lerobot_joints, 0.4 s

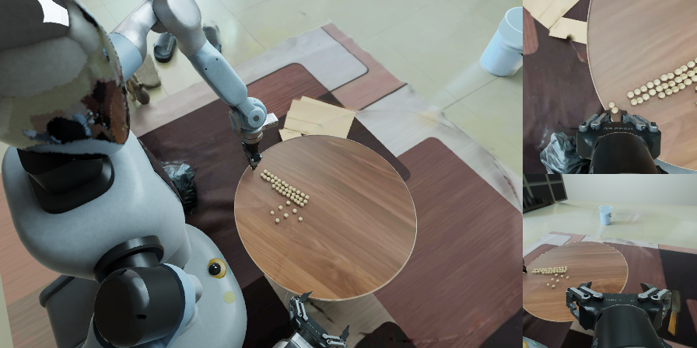R joints -110 77 71 136 18 -33 -38, 307 -323 266, 79 23 -57, 27 -96 -1, 104. L joints -32 -56 113 -86 -146 23 -28, 420 241 16, 0 0 -100, -9 -100 0, 19. Camera 83 -387 1152, 26 44 -86, 86 -51 0
{"right_j1.pos": -110.0, "right_j2.pos": 77.0, "right_j3.pos": 71.1, "right_j4.pos": 136.1, "right_j5.pos": 18.4, "right_j6.pos": -33.0, "right_j7.pos": -38.1, "right_grip.pos": 100, "left_j1.pos": -31.6, "left_j2.pos": -56.0, "left_j3.pos": 113.3, "left_j4.pos": -86.3, "left_j5.pos": -145.8, "left_j6.pos": 23.4, "left_j7.pos": -28.3, "left_grip.pos": 18}

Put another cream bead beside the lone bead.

{"right_j1.pos": -110.0, "right_j2.pos": 77.0, "right_j3.pos": 71.1, "right_j4.pos": 136.1, "right_j5.pos": 18.4, "right_j6.pos": -33.0, "right_j7.pos": -38.1, "right_grip.pos": 100, "left_j1.pos": -31.4, "left_j2.pos": -56.2, "left_j3.pos": 113.3, "left_j4.pos": -86.1, "left_j5.pos": -145.8, "left_j6.pos": 23.3, "left_j7.pos": -28.3, "left_grip.pos": 5}
